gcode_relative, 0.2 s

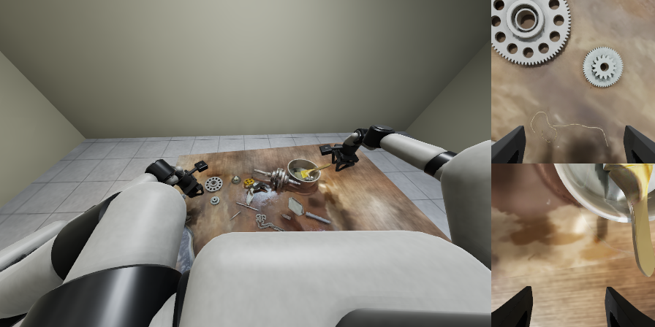R 523 -373 185, 0 3 -100, 99 -10 0, 47. L 444 278 124, 25 -28 -93, -74 -67 1, 64. Base. Camera 62 60 679, 70 0 -72, -1 -100 0

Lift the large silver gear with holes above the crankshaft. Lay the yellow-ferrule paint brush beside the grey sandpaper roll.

T1 G91 G1 X0.0 Y0.0 Z0.0 A0.0 B0.0 C0.0 S47.6
T2 G91 G1 X0.0 Y0.0 Z0.0 A0.0 B0.0 C0.0 S66.2
M100 (base) 10.0 1.2 0.0
